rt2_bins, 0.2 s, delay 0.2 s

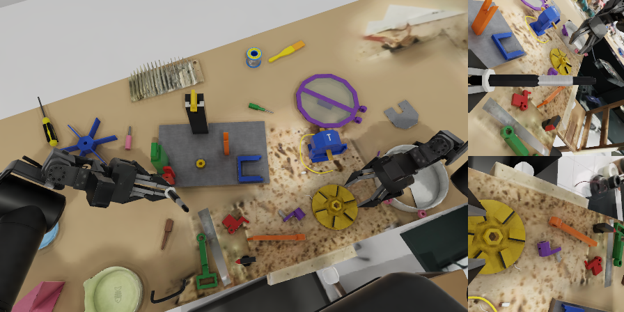R 231 -310 75, -2 64 -77, 100 5 1, 47. L 396 110 145, -36 -74 -57, -67 63 -39, 11. Camera 167 39 822, 33 -14 -93, -38 -92 0

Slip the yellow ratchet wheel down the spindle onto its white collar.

0 128 128 128 128 128 128 145 115 109 124 108 168 141 255
